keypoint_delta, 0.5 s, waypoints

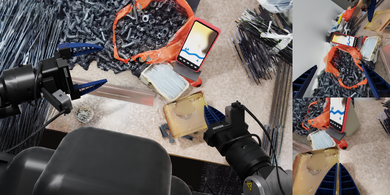R 175 965 118, -36 60 71, 93 24 27, 4. L -118 837 216, 94 19 29, 2 82 -57, 102. Camera 1032, 0 99 16, 100 0 0

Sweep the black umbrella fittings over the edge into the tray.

R450522429542471539535469530 L540513481487516481527495438
